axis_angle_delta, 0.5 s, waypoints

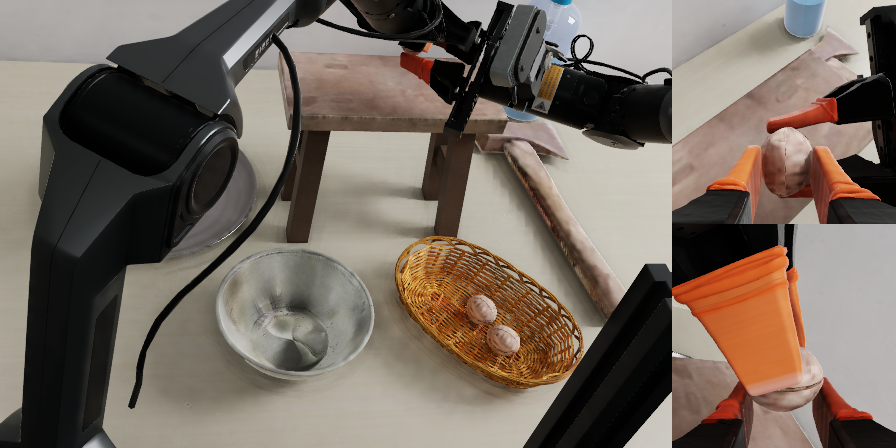R 426 -28 265, 49 87 -1, 78 -43 47, 34. L 415 -13 291, 54 -48 -69, -64 -77 3, 28. Camera -263 201 704, 68 -18 -71, -11 -98 14

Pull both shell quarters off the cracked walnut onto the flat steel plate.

right position: 0.2 0.0 -0.3; rotation: -0.63 0.52 -0.58 0.6; gripper: 2.7
left position: -1.3 1.4 6.9; rotation: -0.55 -0.83 0.02 5.5; gripper: 2.1
